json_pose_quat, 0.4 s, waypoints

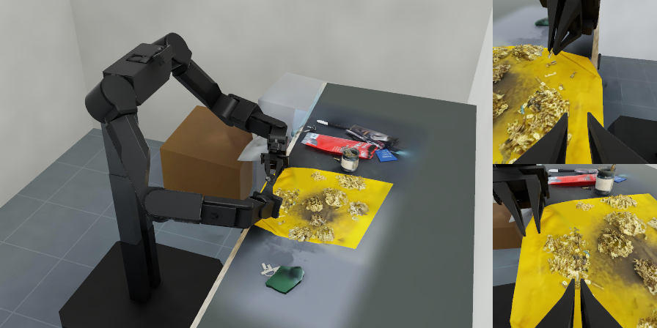R 515 -71 68, 19 89 -41, 98 -21 1, 6. L 459 47 61, 14 -89 -44, -99 -16 2, 20. Camera 899 -1475 1213, -27 78 -56, 94 33 0
{"right": {"position": [0.515, -0.071, 0.068], "rotation": [0.336, -0.651, -0.533, -0.424], "gripper": 0.006}, "left": {"position": [0.459, 0.047, 0.061], "rotation": [0.348, 0.652, -0.544, 0.397], "gripper": 0.020}}

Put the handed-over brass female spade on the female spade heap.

{"right": {"position": [0.554, -0.105, 0.063], "rotation": [0.296, -0.703, -0.468, -0.446], "gripper": 0.001}, "left": {"position": [0.429, 0.075, 0.078], "rotation": [0.319, 0.677, -0.505, 0.430], "gripper": 0.022}}
